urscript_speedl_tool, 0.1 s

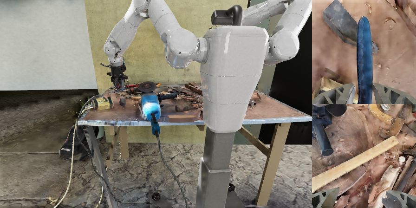R 294 96 1112, -60 79 13, 11 -8 99, 49. L -236 270 1047, 0 98 19, 88 9 -47, 17. Camera 402, 0 33 94, 100 0 0

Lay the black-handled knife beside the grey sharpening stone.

speedl(in_tool([0.000, 0.000, 0.000, 0.00, 0.00, 0.00]), a=5) # right
rq_move(92) # right
speedl(in_tool([0.222, -0.012, 0.149, 0.12, -0.05, -0.76]), a=5) # left
rq_move(255) # left
